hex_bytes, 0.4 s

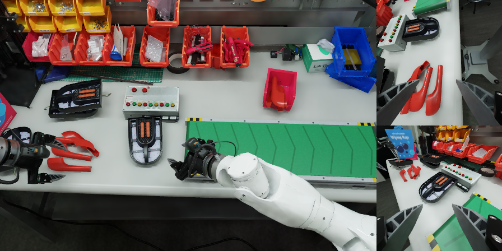R -62 866 480, -64 53 55, 65 0 76, 61. L -420 876 463, 50 83 24, 2 27 -96, 75. Camera 965, -3 83 56, 100 4 0

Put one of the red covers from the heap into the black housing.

80080080080080080041D7AE8338797B48068AB10E
